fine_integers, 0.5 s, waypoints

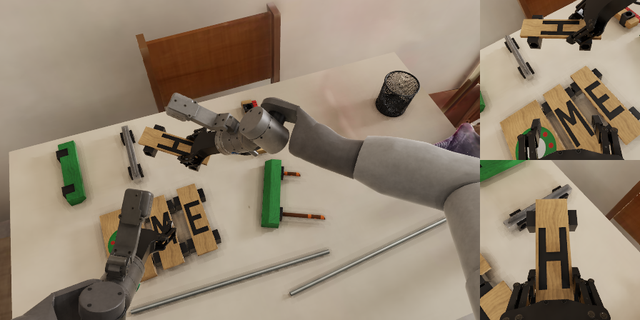R 609 -22 96, 51 52 -69, 78 -61 13, 46. L 447 94 118, 73 -30 -61, -45 -88 -11, 69. Camera 121 20 811, 50 -18 -85, -33 -94 0
60889,-2199,9592,-23793,-12443,-10993,4588,44699,9395,11771,26251,-7101,13332,6875

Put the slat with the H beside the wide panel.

56292,2336,12516,-18380,-18470,-10704,0,46453,10938,15601,22695,-12151,14182,6966
